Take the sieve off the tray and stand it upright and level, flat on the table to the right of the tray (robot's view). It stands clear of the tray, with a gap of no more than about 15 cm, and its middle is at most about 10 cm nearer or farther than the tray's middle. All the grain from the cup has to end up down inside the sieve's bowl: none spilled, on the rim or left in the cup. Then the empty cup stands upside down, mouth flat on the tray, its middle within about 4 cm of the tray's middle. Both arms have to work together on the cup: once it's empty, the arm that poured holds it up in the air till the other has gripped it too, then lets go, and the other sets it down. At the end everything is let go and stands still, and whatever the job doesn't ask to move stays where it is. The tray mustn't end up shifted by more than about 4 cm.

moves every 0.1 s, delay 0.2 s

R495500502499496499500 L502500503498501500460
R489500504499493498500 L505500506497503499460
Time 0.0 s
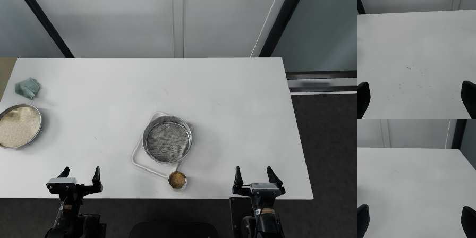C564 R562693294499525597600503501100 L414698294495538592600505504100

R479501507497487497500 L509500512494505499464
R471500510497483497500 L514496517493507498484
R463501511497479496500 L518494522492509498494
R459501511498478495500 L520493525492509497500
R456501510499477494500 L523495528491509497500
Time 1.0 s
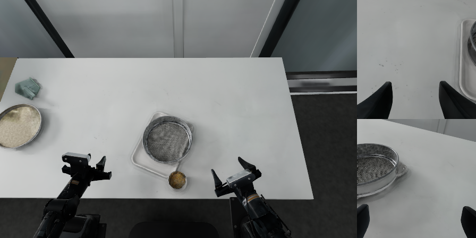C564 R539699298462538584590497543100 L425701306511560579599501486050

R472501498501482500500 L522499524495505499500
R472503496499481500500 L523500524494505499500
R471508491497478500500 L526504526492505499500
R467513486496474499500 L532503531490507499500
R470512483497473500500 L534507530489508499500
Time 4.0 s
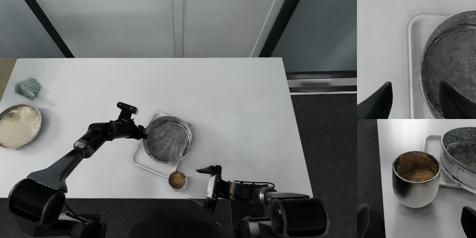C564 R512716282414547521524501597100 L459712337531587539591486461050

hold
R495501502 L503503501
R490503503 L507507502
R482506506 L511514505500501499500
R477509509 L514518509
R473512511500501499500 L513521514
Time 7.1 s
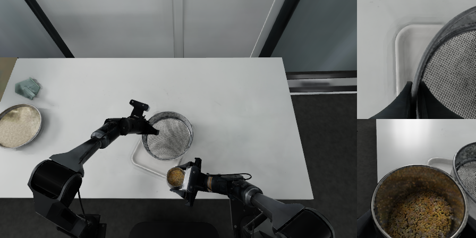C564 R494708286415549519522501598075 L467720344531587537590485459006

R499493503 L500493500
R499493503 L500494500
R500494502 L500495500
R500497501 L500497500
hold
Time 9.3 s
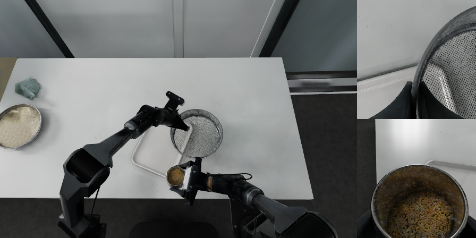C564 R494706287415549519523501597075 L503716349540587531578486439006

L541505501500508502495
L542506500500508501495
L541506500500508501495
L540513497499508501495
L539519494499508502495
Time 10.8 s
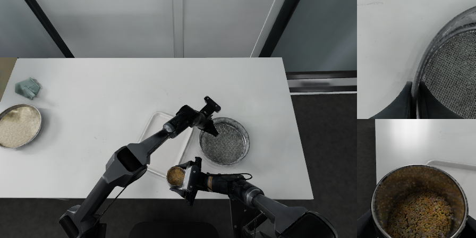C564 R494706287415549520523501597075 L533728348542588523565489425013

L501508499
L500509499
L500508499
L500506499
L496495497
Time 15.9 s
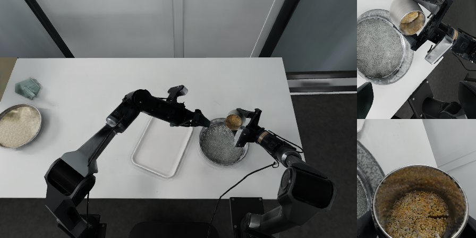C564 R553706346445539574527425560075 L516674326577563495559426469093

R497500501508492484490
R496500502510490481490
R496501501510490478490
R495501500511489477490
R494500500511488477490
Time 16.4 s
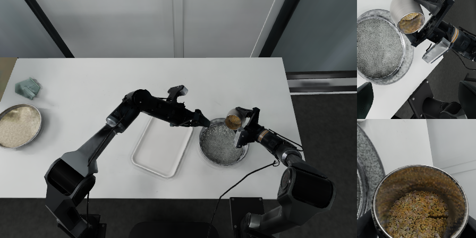C564 R553705347445540574511416553075 L516674326577563495559426469093

R493500500512488478490
R493499501512487479490
R491499500513487480490
R490500500513486481490
R489501499513485481490
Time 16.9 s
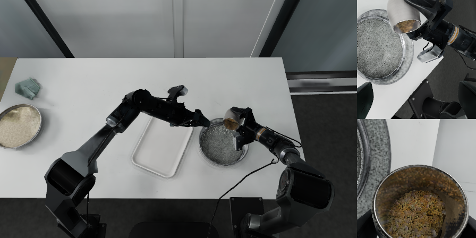C564 R551705348444543571477410536075 L516674326577563495559426468093

R488501498514485482490
R486502497513485483490
R485503496512485484490
R485503495511485486490
R486502495510486487490
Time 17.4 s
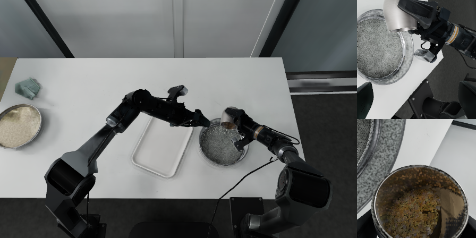C564 R548705348441543568452413513075 L516674326577563495559426468093

R487503495509487488490
R488502495509488488490
R488503494509488489490
R488503494508488489490
R488503493508488489490
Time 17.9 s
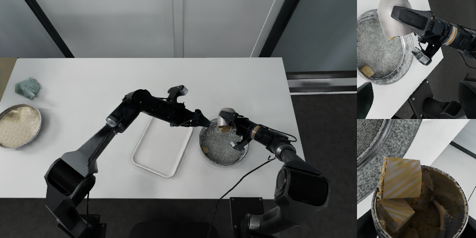C564 R544705347437543565439421494075 L516674326577563495559426468093

R488503493508488489490
R489502493509488490490
R489501493509488490490
R489501492510488490490
R490501491510488491490
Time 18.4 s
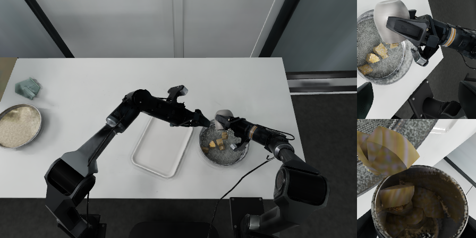C564 R541705346433544560432431475075 L516674326577563495559426468093

R490500491510488492490
R491499490511489492490
R491497488512489493490
R492495487513489494490
R491489482515488495490
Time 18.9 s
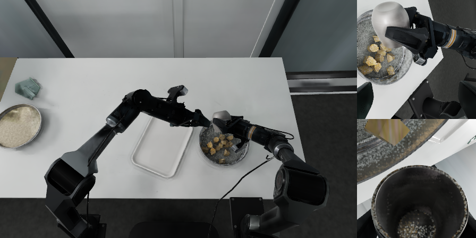C564 R538703344428541557431444454075 L516674326577563495559426468093

R491483480517489495490
R490476475519489493490
R488472471519489490490
R486471467518490487490
R484472464516491485490
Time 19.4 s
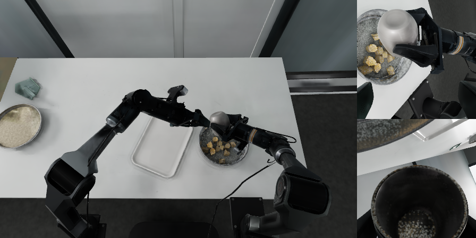C564 R534694338422532554437464431075 L516674326577563495559426468093

R486480467512493486490
R489489473509495488490
R495500484504499491490
R499506492501501494490
R501509497499501496490
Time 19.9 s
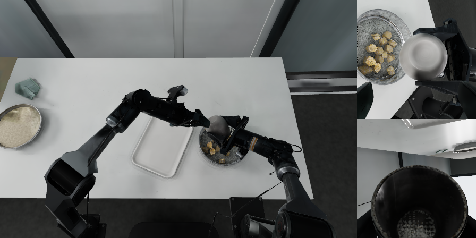C564 R529682327421532552442487420075 L516674326577563495559426468093

R502509499498501496490
R502509499498501496490
R502508499498501497490
R501506499
R500504499
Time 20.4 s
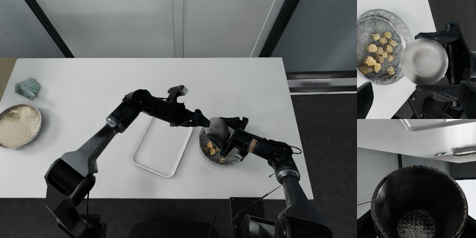C564 R529683326422533552442488420075 L516674326577563495559426468093

R500503499
hold
hold
hold
hold
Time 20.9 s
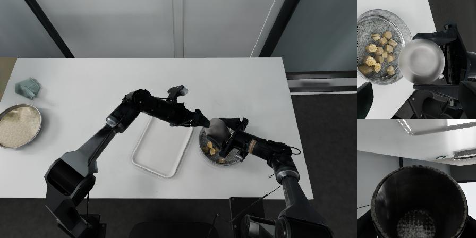C564 R529684326422535553441488420075 L516674326577563495559426468093

L507503499
L514506499
L526512498499499499500
L533517497
L528515498
L525513499
L522511500
L520511501
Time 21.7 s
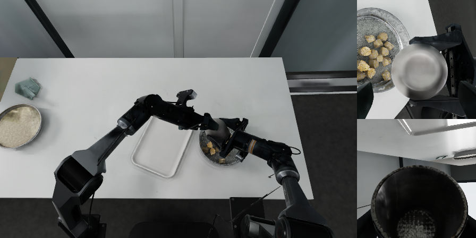C564 R529684326422535552441488420075 L525679325577563495559425469093

L518511500
L515509500
L514507500
L513505499
L512505499
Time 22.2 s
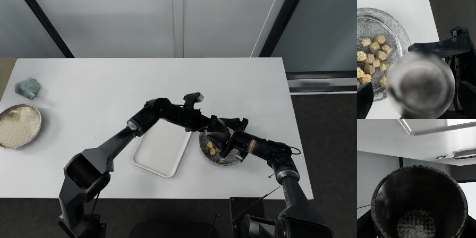C564 R529684326422535552441488420075 L530683325577563496559425469093

L512505499
L512505500
L509504500500500499460
L507502500500500500460
L505501500500500500460
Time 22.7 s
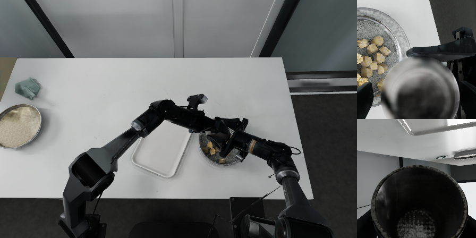C564 R529684326422535552441488420075 L533685325578563496559425469086

L504502500500500500460
L503502501500500500460
L503502501500500500460
L503502501
L502502501
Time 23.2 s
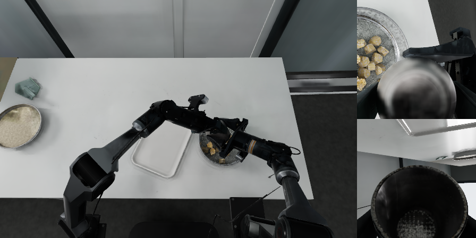C564 R529685326423535552441488420075 L534685325578563495558425469075

L502502500
L502502500
L501502500
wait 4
R499499500501500500527
R499499500501500500527
R499499500500500500522
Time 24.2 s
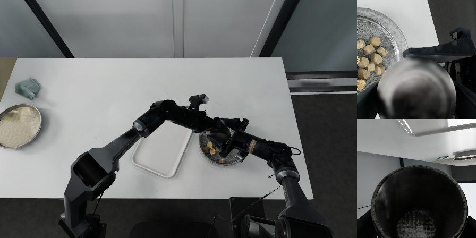C564 R530685326423536553440488421076 L534685325578562495558425469075

R502501501 L497496499
R503502501 L497493499
R502502501 L497493499
R502501501 L497493498
R508498497501501499500 L498494498
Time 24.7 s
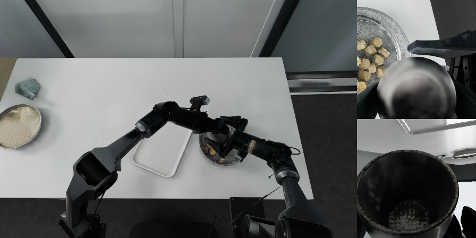C564 R529684326422535552441488420099 L536688325578563496559425470075

R515495493501502500500 L498495499
R525491486502505500500 L493502502502499503490
R530489479503507500500 L488508504504498505490
R523493482502506500500 L489508504504498505490
R519495483502508500500 L480516508506497508490
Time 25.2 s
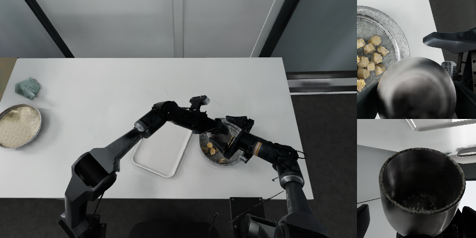C564 R536680323425532558437492423099 L534687324577564496560426468075

R520495483503511499500 L472522512509496512490
R515497487502509500500 L476519511508496510490
R511500490501507500500 L472519512510496511490
R509501491500506500500 L468520511511497512490
R507502493500505500500 L473517510510497510490
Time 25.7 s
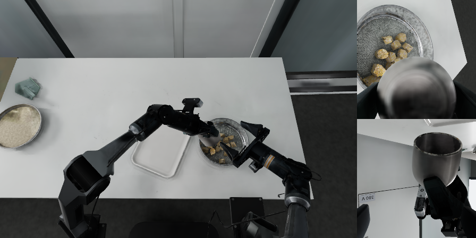C564 R542676318433530568428496430099 L526692325568573502569437464075

R504503495 L469517511511498511490
R501504497 L466518511513498512490
R501504497 L470515509511498510490
R501504498 L468515509512499511490
R501504498 L464515509513500512490
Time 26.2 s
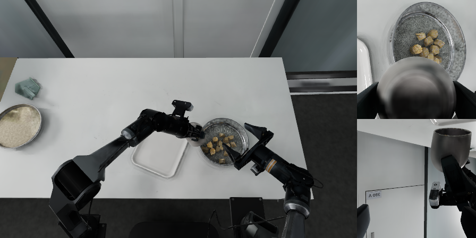C564 R544675317436529572425498434099 L512699327555583514578456456075

R500504498 L470512508511500510490
R500503499 L468514508512501510490
L466516507513502511490
L471514506511502509490
L470518506512503510490
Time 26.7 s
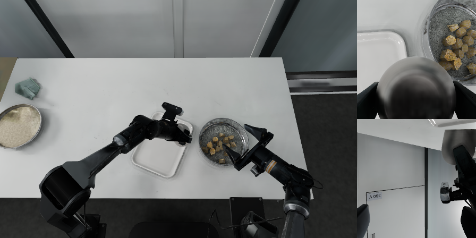C564 R545676316436529571425497434099 L499704328543587524582474450075

L469521506513503510490
L473519505511503509490
L478522505510504507490
L484523504508503505490
L488523503507503504490
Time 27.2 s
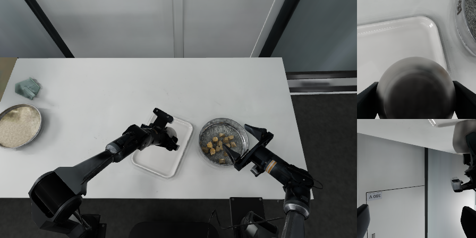C564 R545676316436529571425497434100 L488711328533589533582491444075

L490521502506503503490
L493518502505503503490
L496517502503502502490
L498516502
L499516501
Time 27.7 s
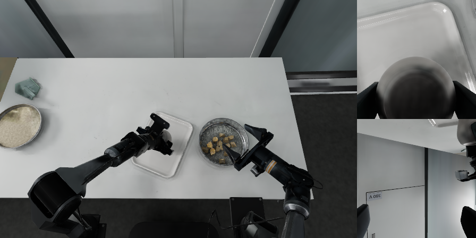C564 R545676316436529571425497434100 L483718328529588538580499440075

L499515501
L499515501
L499515501
L499513501
L499510501
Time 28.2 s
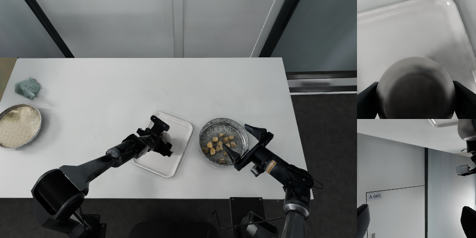C564 R545676316436529571425497434100 L482722328529588538580500440075

L500507501
L500506501
L500507501
L500506501
L500504501
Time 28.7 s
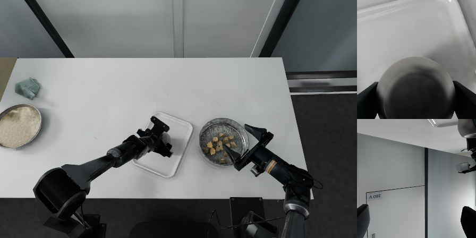C564 R545676316436530571425497434100 L482723328529588539580500440075

L500502500
L499502499
L499502499
L499502499
L499502499
L499502499
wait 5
L499501500500500500526
L499501499500500500526
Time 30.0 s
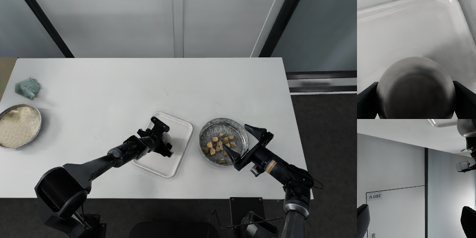C564 R545676316436530571425497434100 L482724328530587539580500440075

L499501499500500500522
L501497501
L502496502
L502496502
L502496502
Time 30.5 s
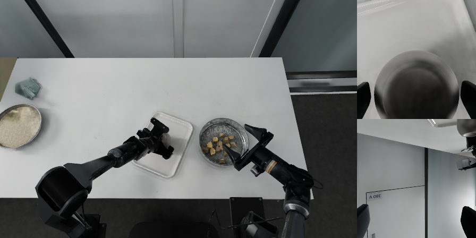C564 R545676316436530571425497434100 L482726328529588539580500440099

L500488500
L499481498
L495468493
L492460489
L491454487
L491452487
L492460488
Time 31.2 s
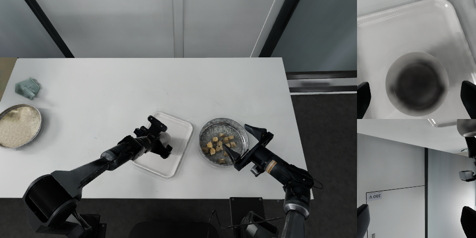C564 R545676316436530571425497434100 L480716326530587540580501439099

L493468489
L496482492
L498491495
L499496497
L500497497
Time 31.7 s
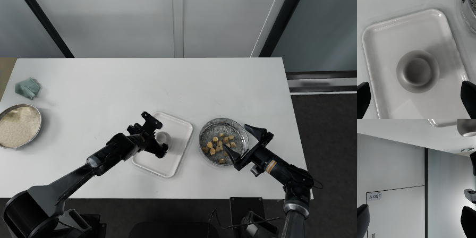C564 R545676316436530571425497434100 L477702323529587540580501439099

L500497498
L500497498
L500497498
L500498499
hold
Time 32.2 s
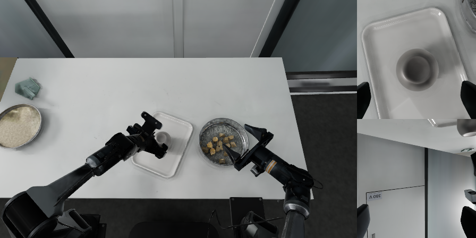C564 R545676316436530571425497434100 L477702322529587540580501440099

hold
hold
hold
hold
hold
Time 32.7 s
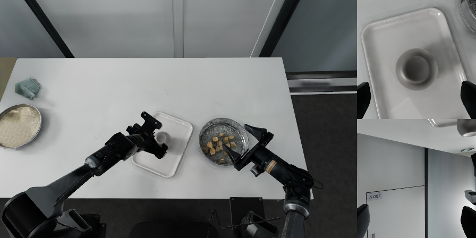C564 R545676316436530571425497434100 L477702322529587539580500440099

hold
hold
hold
hold
hold
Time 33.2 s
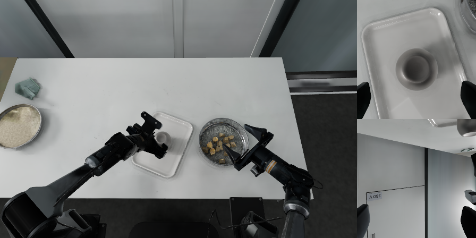C564 R545676316436530571425497434100 L477702322529587539580500440099

hold
hold
hold
hold
hold
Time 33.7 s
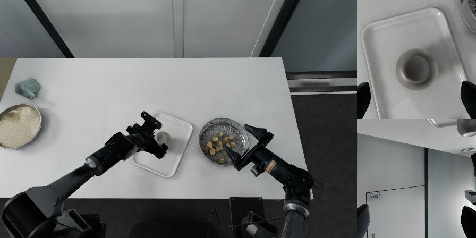C564 R545676316436530571425497434100 L477702322529587539580500440099

done
